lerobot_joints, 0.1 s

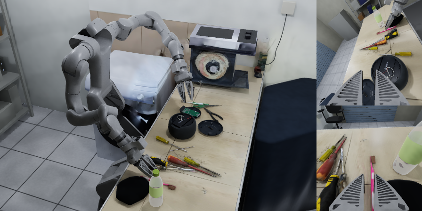R joints -97 -2 22 -137 -32 -77 49, 482 -401 44, 71 -4 -71, -6 -100 0, 28. L joints 20 86 77 -137 -33 19 -24, 509 64 204, 45 -66 -61, -85 -10 -52, 34. Camera 893 -1461 1230, -29 77 -56, 94 35 0
{"right_j1.pos": -97.3, "right_j2.pos": -2.5, "right_j3.pos": 22.0, "right_j4.pos": -137.1, "right_j5.pos": -32.3, "right_j6.pos": -76.7, "right_j7.pos": 49.0, "right_grip.pos": 23, "left_j1.pos": 19.6, "left_j2.pos": 86.2, "left_j3.pos": 77.3, "left_j4.pos": -136.9, "left_j5.pos": -33.1, "left_j6.pos": 19.1, "left_j7.pos": -24.0, "left_grip.pos": 28}

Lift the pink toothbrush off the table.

{"right_j1.pos": -96.3, "right_j2.pos": -0.2, "right_j3.pos": 22.0, "right_j4.pos": -136.4, "right_j5.pos": -38.5, "right_j6.pos": -74.9, "right_j7.pos": 53.6, "right_grip.pos": 23, "left_j1.pos": 23.6, "left_j2.pos": 88.5, "left_j3.pos": 75.0, "left_j4.pos": -136.2, "left_j5.pos": -28.6, "left_j6.pos": 11.0, "left_j7.pos": -26.7, "left_grip.pos": 29}
